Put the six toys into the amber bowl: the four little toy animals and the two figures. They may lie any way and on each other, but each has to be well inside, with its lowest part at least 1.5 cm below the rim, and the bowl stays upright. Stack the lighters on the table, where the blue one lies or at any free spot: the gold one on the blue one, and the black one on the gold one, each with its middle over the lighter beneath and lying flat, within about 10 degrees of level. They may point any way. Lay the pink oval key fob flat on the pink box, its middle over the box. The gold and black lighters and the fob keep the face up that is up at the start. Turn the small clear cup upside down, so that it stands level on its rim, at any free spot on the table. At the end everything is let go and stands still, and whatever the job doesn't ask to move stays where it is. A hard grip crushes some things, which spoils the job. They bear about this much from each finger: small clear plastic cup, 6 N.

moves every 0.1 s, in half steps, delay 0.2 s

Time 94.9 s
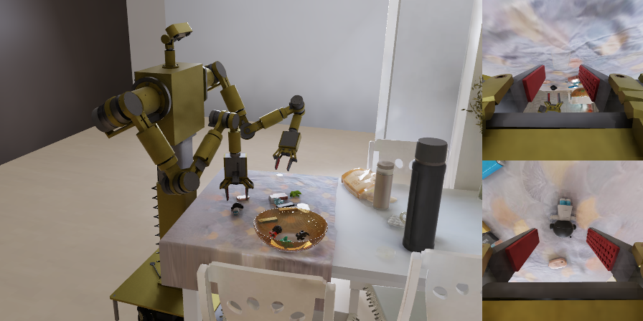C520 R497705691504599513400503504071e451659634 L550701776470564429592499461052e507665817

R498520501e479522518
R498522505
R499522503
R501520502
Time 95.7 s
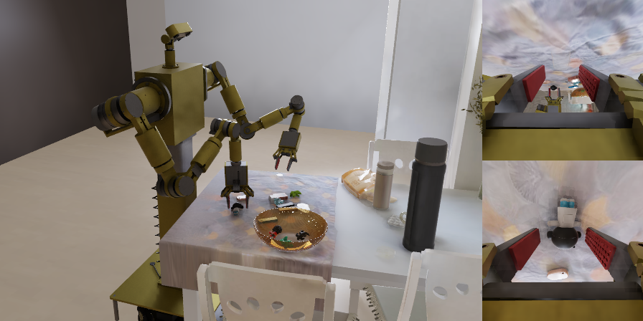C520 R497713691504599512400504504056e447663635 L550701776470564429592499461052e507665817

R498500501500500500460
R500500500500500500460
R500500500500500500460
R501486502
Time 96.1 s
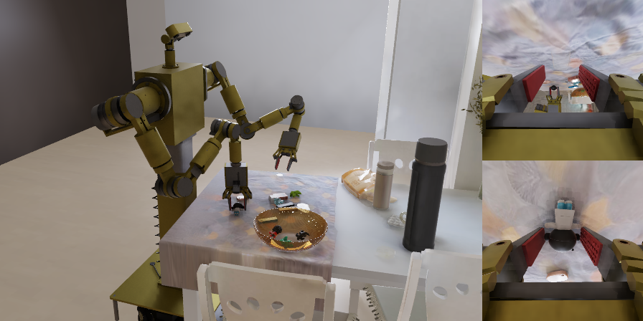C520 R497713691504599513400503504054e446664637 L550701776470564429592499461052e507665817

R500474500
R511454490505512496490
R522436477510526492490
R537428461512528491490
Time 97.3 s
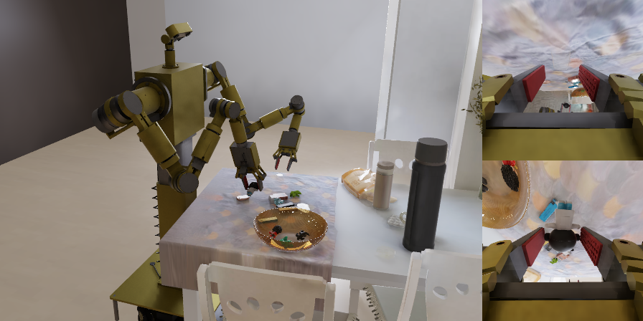C520 R514680671524594523413511547054e452656629 L550701776470564429592499461052e507665817

hold
hold
R509502495e501498496
R529510481500504500490e503492486
R552520462499508503490e506486476
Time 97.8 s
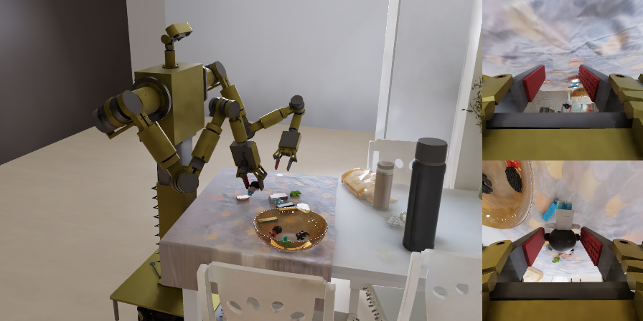C520 R515681671524594523412511547054e453655627 L550701776470564429592499461052e507665817

R574526441499512503490e509478467
R590532420500516500490e508474459
R595536399499518498490e507470455
R594534383499520498490e507466455
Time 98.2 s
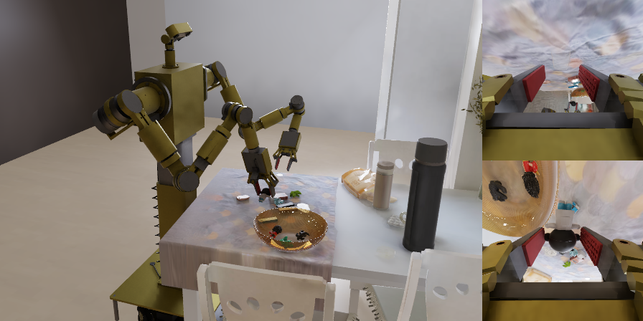C520 R530686659526594521417511554054e454651622 L550701776470564429592499461052e507665817

R588532374501522497490e508464457
R576524375501520496490e505466460
R560520384501518496490e505470466
R541514408501514497490e501476474
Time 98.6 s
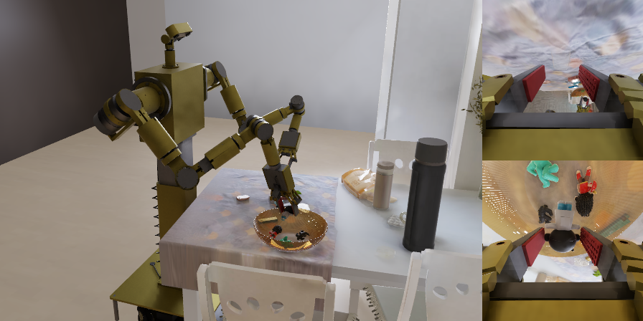C520 R549693634531594517426513566054e455645613 L550701776470564429592499461052e507665817

R520508444499510498490e501486485
R508502480e500496494
hold
hold
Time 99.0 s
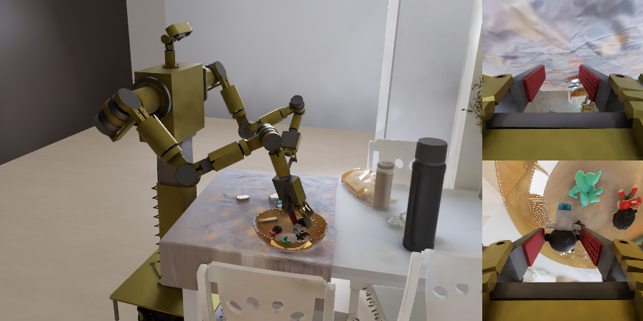C520 R555695621534593515431514571054e455642608 L550701776470564429592499461052e507665817

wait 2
R506504498503494490490
R511510494505490479490
R510516492504490477490
R508518493503490480490
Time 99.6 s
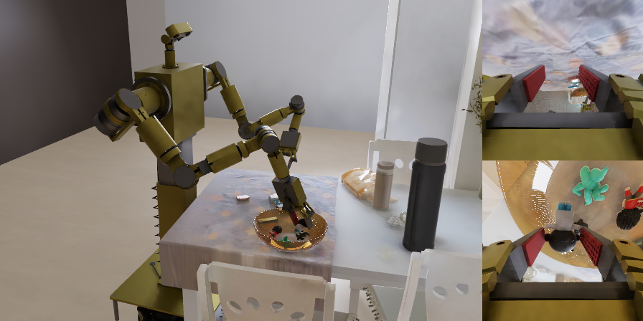C520 R557696620541590518430518569054e452645607 L550701776470564429592499461052e507665817

R503520497503496490490
R499522498
R500516500
R500510500
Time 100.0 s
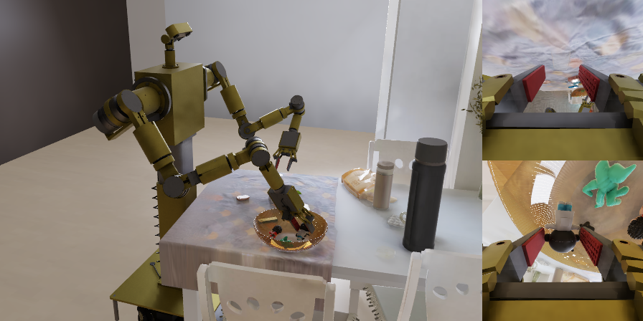C520 R558699619548585521429524566054e445651605 L550701776470564429592499461052e507665817

R500506500500500500514
R500502500500500500514
R500500500500500500513
R500500500500500500507
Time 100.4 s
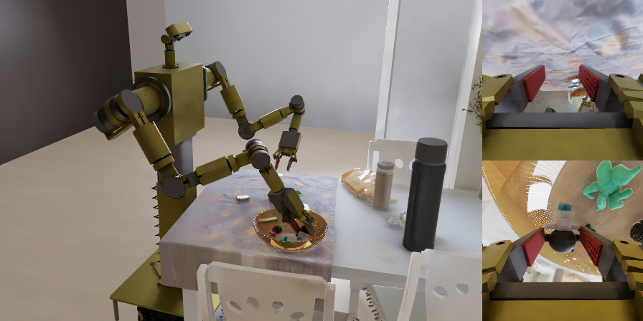C520 R558701619548585521429523566060e445651606 L550701776470564429592499461052e507665817

hold
hold
hold
R496490499
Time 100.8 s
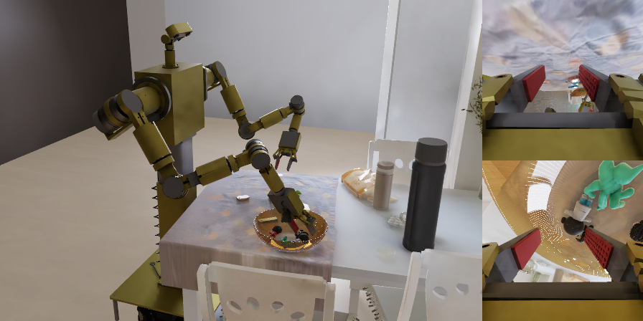C520 R558701619548585521429523566066e445651606 L550701776470564429592499461052e507665817

R493480498
R490462495
R485448495
R488438519496486501500
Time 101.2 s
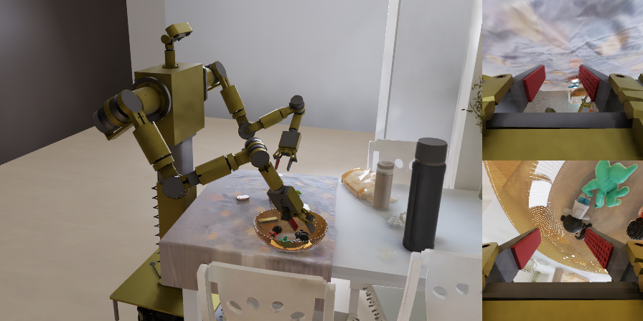C520 R557697619548585522429523566066e446650605 L550701776470564429592499461052e507665817

R491436546493472505500
R496434555491470505500
R495438555491472505500
R495446551493472505500
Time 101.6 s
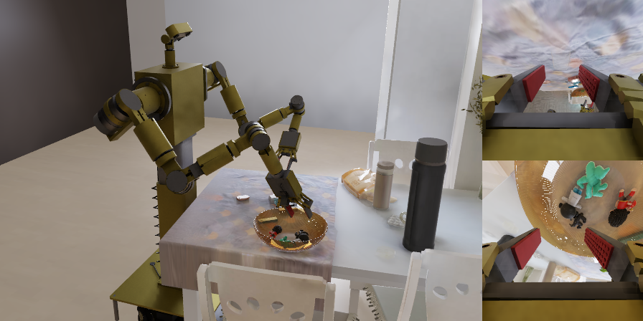C520 R554683626541588525419523553066e451642603 L550701776470564429592499461052e507665817

R495456544493470505500
R497476522495484504500
R503490503
hold
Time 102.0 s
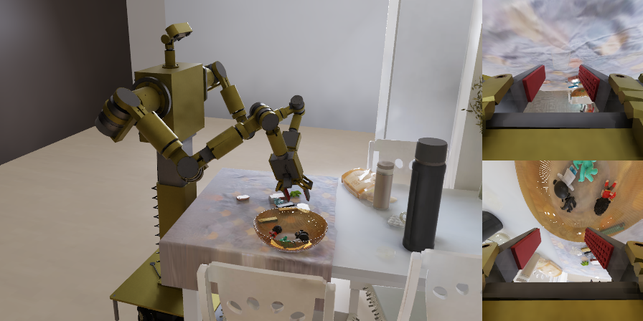C520 R553674634533590528410522536066e458634605 L550701776470564429592499461052e507665817

hold
hold
R500518536501492502500e507504514
R498560628499476509500e529506556
R483602723493458515500e548504604
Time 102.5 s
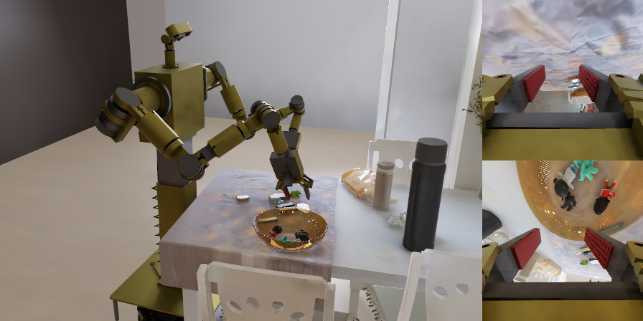C520 R553676637532591528409522534066e461633610 L550701776470564429592499461052e507665817

R461616774488446515500e554500638
R445602769487446511500e545492647
R442572721487454505500e531484631
R461536631489470500500e516488584
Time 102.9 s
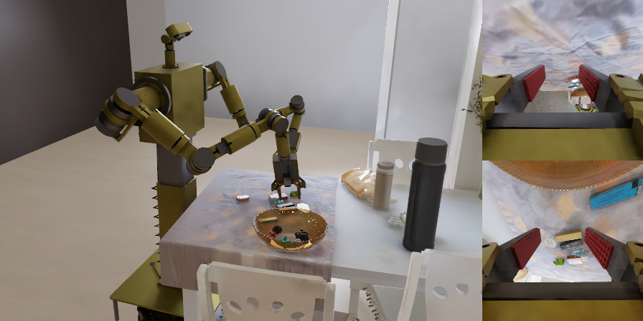C520 R546699690512595529401513499066e469633629 L550701776470564429592499461052e507665817

R482512551496488499500e506494534
R497502510
hold
hold
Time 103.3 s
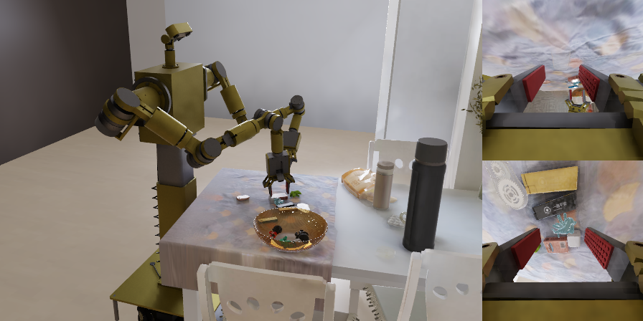C520 R541704707508596526402512484066e472631643 L550701776470564429592499461052e507665817

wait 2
R500510500
R500520500
R501524502
R499524504
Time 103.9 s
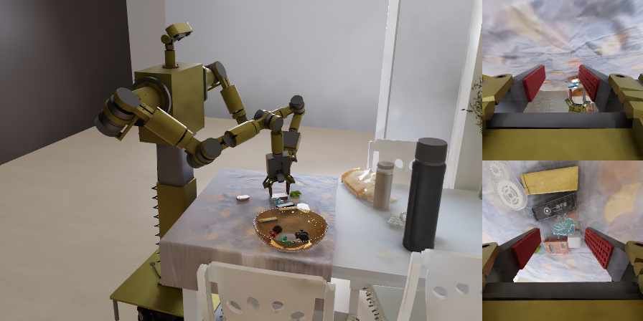C520 R541705707508596526402512485066e471632644 L550701776470564429592499461052e507665817

R499524504
R501526504
R501518504500500500486
R499510503500500500486
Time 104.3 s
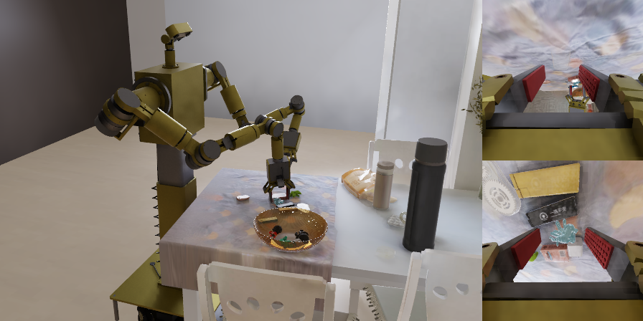C520 R542711707508596526402512485066e471633644 L550701776470564429592499461052e507665817

R498506501500500500460
R500502500500500500460
R500500500500500500461
R500500500500500500474
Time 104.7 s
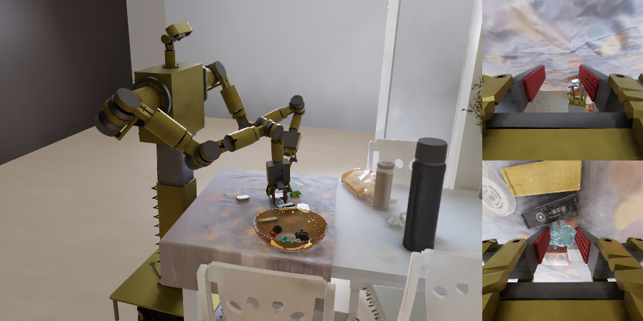C520 R542712708508596526402512485027e471634645 L550701776470564429592499461052e507665817

R500500500500500500476
R500500500500500500477
R500500500500500500477
R500488500
R500476500
R501452497
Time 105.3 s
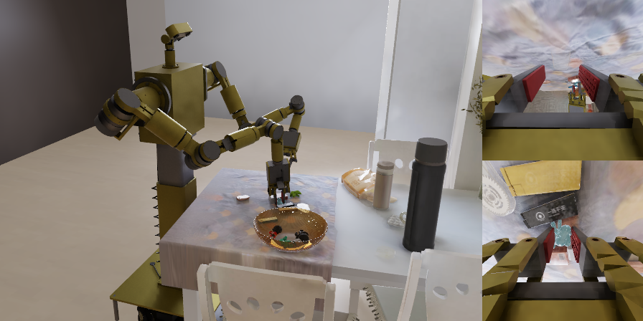C520 R542712708508596526402512485024e471633645 L550701776470564429592499461052e507665817

R501432496
R498426467491490499490
R493426441480480499490
R494426432478478497490
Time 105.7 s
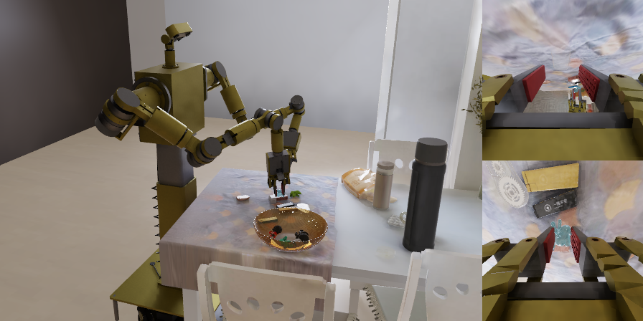C520 R541699705507597523403512481024e473628643 L550701776470564429592499461052e507665817

R493428428478478497490
R492430426478480497490
R492430426478480497490
R490430427478478497490
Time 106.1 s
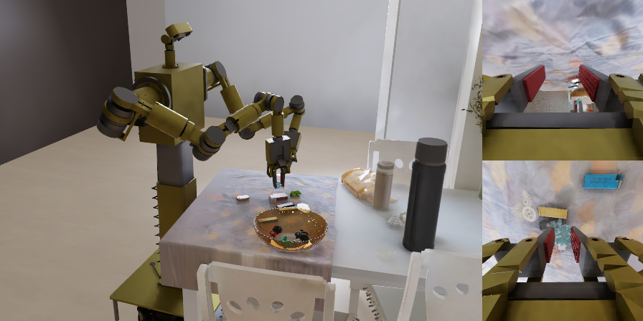C520 R538683690506600508407508463024e476617639 L550701776470564429592499461052e507665817

R491430429478480497490
R494440436480482499490
R495450446485484499490
R498474471491492499490e499496498
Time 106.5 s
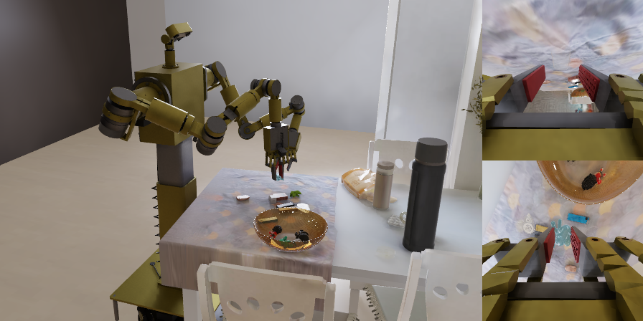C520 R536669675507599492415502448024e477609636 L550701776470564429592499461052e507665817

R500494494e500508506
hold
hold
hold
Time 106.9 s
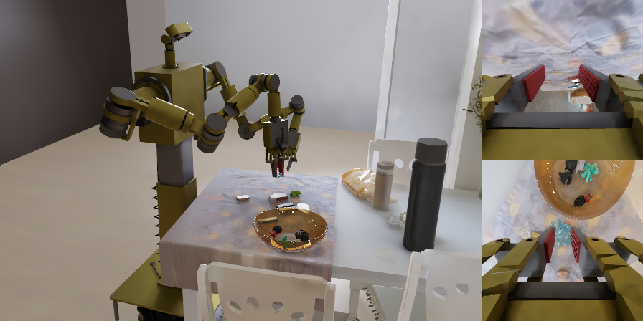C520 R536666670508599488417500445024e477608634 L550701776470564429592499461052e507665817

R503508490499496498490e497512491
R508534463499488496490e489544470
R511564432497478492490e474580446
R505586402494472489490e454610427
R487600383492470490490e433626420
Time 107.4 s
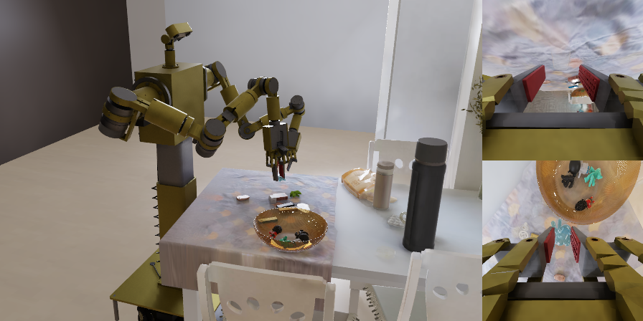C520 R538672663512598487423501436023e473617628 L550701776470564429592499461052e507665817

R472596372488470490490e413626419
R460584372483472489490e403612427
R453566387482476492490e403590439
R453546413483482495490e420564455
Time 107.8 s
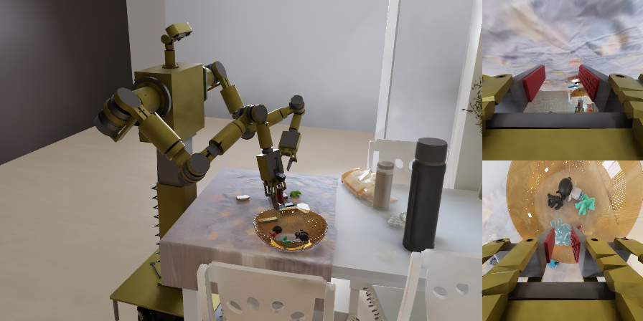C520 R534691636525595482441501419023e459640613 L550701776470564429592499461052e507665817

R468526448490488497490e447536472
R487510481e479514489
R497504497
hold
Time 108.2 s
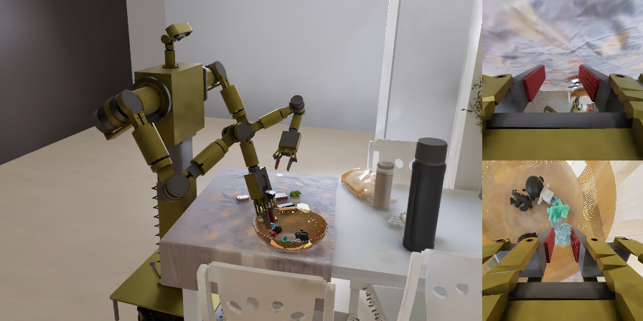C520 R527698624529593478449495414023e447651606 L550701776470564429592499461052e507665817

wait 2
R502508499
R506520498
R503518497
R499512498
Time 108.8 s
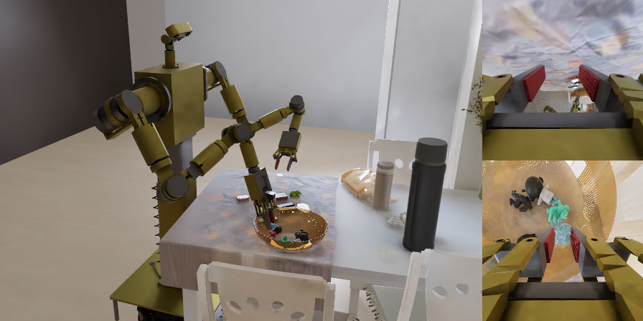C520 R528699624530593478449496414023e446651606 L550701776470564429592499461052e507665817

R498510501e495516515
R498508501e494518517
R501506502500502500529
R501502502500500500529
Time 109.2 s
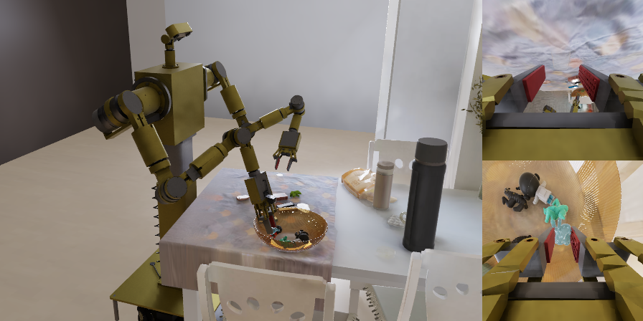C520 R528701623530593478449496414023e445653607 L550701776470564429592499461052e507665817

R501500502500500500526
R500500500500500500508
hold
hold
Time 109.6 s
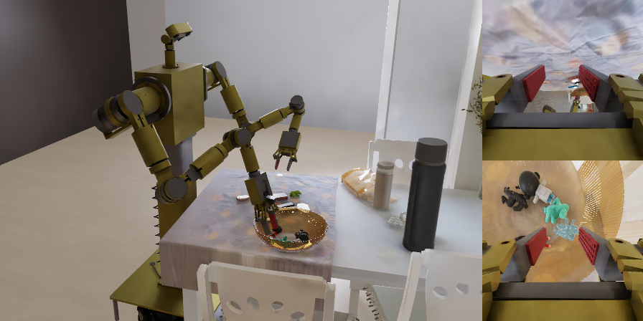C520 R528702623530593477449495414050e445654608 L550701776470564429592499461052e507665817

hold
R496488501
R494478502
R495456510500500500511
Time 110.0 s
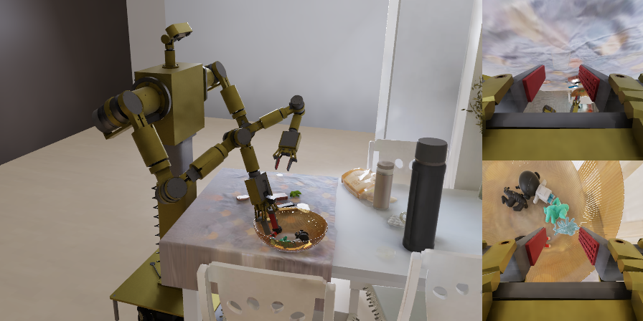C520 R528701623530593477449495414050e446653608 L550701776470564429592499461052e507665817

R496438518500500500511
R508430540502486493508
R519428559502474487500
R521432565500472487500e523490522
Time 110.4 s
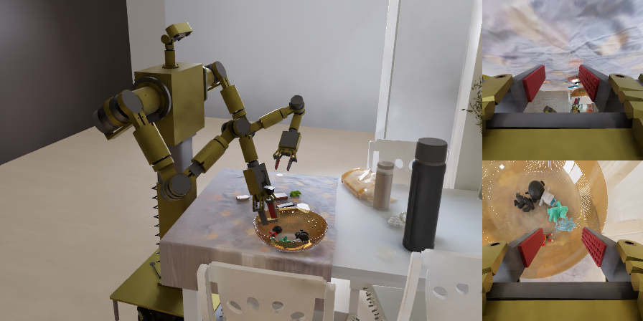C520 R528689627532592479452497412060e450650610 L550701776470564429592499461052e507665817

R523432568500470487500e525490527
R518442562502472487500
R515452552502472489500
R507474525500484494500
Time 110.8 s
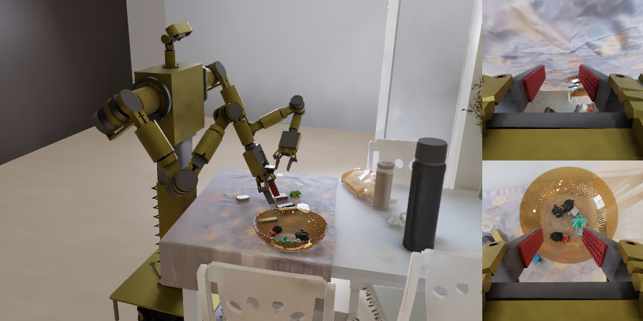C520 R532675641545588487472500404060e453648612 L550701776470564429592499461052e507665817

R501494504
hold
hold
hold
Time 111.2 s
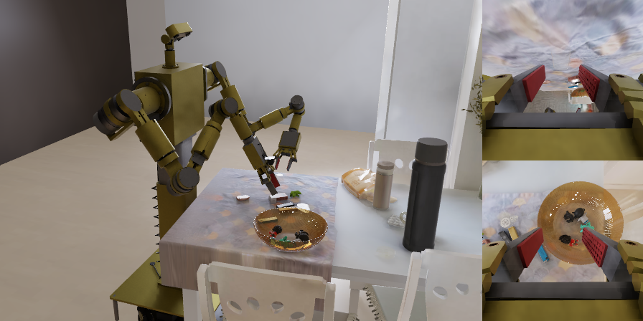C520 R533672645548587491480501402060e454647613 L550701776470564429592499461052e507665817

R508506510502498499500e499502504
R523522539504490499500e501512519
R540544575503482497500e499524539
R554562608504476494500e497534556
R561572633504470492500e493540569
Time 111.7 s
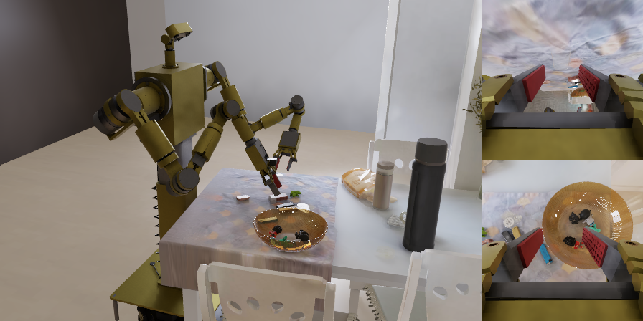C520 R538676653550586496487503401060e454650617 L550701776470564429592499461052e507665817

R558578653503466490500e490540578
R552576666502462487500e483540583
R540572668500462483500e480536584
R528556671500462483500e478530580
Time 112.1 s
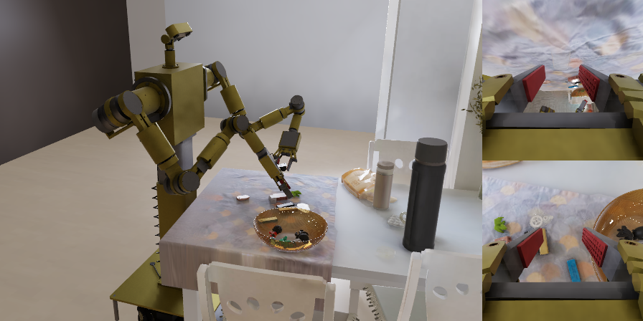C520 R552692685557581512514504401060e452658632 L550701776470564429592499461052e507665817

R516546656498464484500e481522575
R508530640500470483500e481516564
R500522604500478487500e486510548
R497512563499486492500e491504529
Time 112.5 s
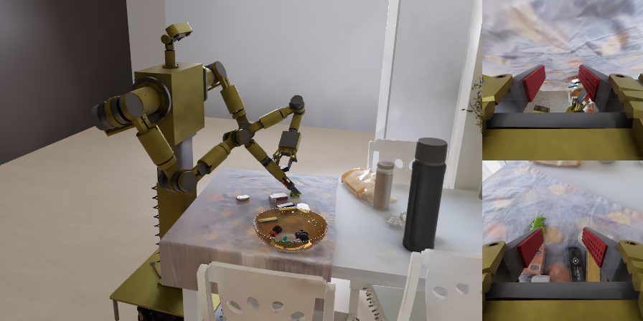C520 R557702719563573527540499408060e448663647 L550701776470564429592499461052e507665817

R497504522e497502510
hold
hold
hold
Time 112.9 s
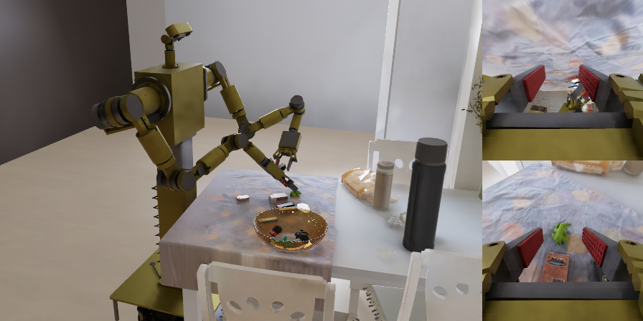C520 R557704727563571531546497411060e447664652 L550701776470564429592499461052e507665817

hold
R510504505
R519510510
R512506509e522482490
R508508504e520484484
R510516503
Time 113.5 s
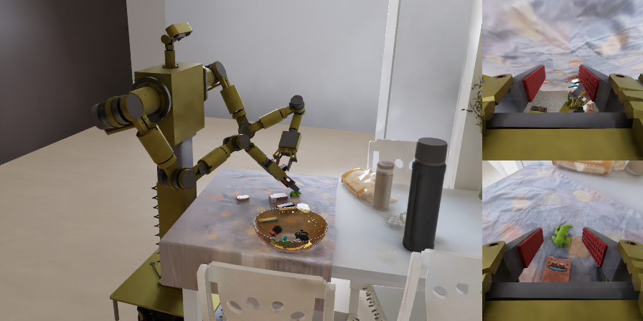C520 R559704729563571531546498411060e448663653 L550701776470564429592499461052e507665817

R510518503
R510518505
R510520505
R510520503
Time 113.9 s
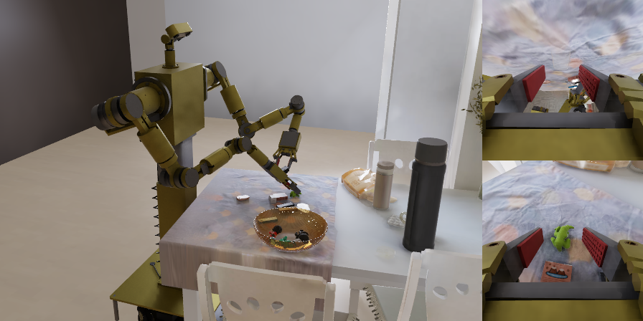C520 R561709729563571531546497411060e450661652 L550701776470564429592499461052e507665817

R507514502501500502482
R505508502501500502482
R503502501500500500460
R500500500500500500462
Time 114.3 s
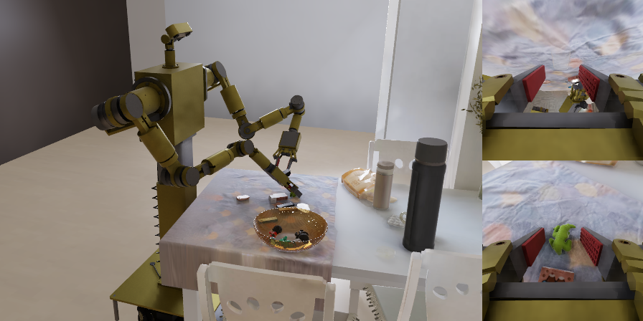C520 R563712730563571531546498411038e451660653 L550701776470564429592499461052e507665817

R500500500500500500471
R500500500500500500479
R500500500500500500479
R500500500500500500479
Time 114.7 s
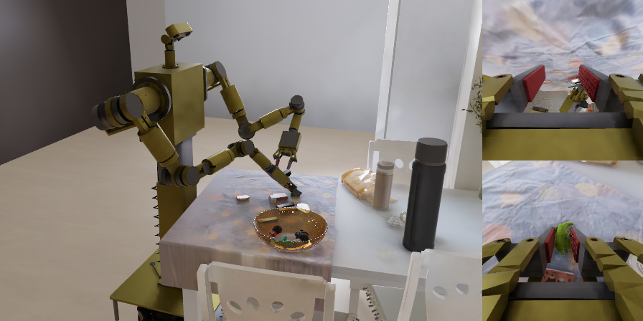C520 R563712730563571531546498411022e451660653 L550701776470564429592499461052e507665817

R500488500
R500476500
R500456494501506502490
R499440485502512506490
R495432463502514506490
R494428443502514506490
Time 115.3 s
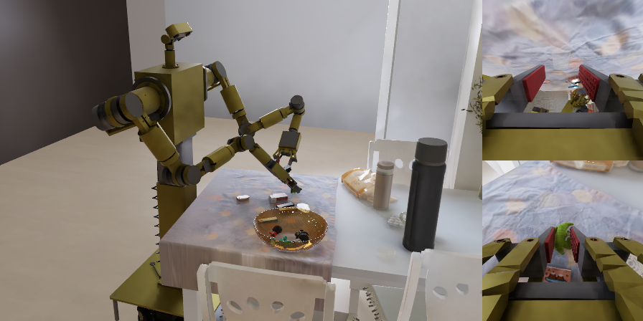C520 R563704728562573528542499409022e453658652 L550701776470564429592499461052e507665817

R493432434504514505490e520482463
R494434430504514505490e523478458
R494434430502514506490
R492432433502514506490
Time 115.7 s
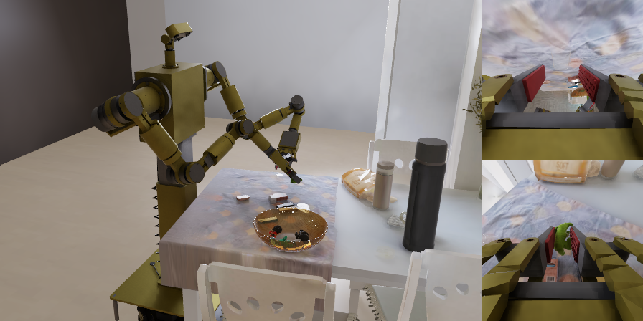C520 R561688716562575524532503405022e456655649 L550701776470564429592499461052e507665817

R492432433502514506490
R492432431503514508490
R494440438503514508490e527460464
R498448448502514506490e527458463
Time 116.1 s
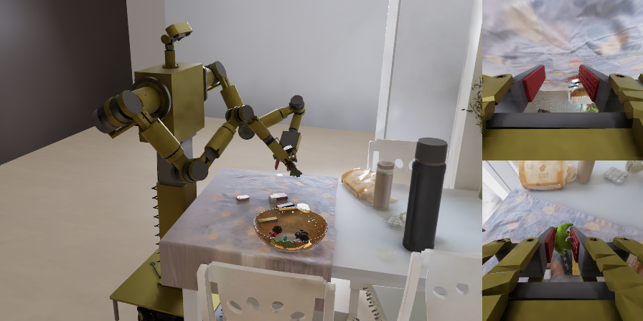C520 R558674700560578518521506402022e460650643 L550701776470564429592499461052e507665817

R500472470501506502490
R501492496
hold
hold
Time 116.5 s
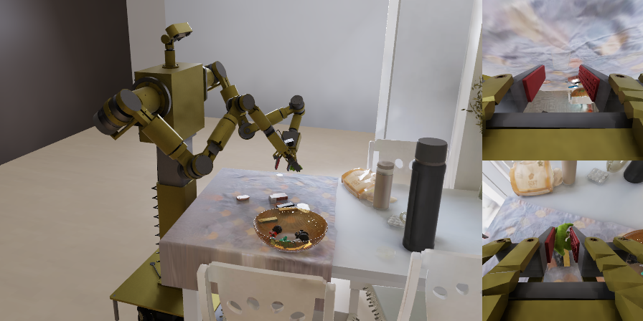C520 R558667693559580516515508401022e463645637 L550701776470564429592499461052e507665817

hold
R496538442493504509490e494506477
R476614311479514529490e475516426
R444650224471520543490e460518391
R441610274478516534490e463510409
R473542403492508514490e483504459
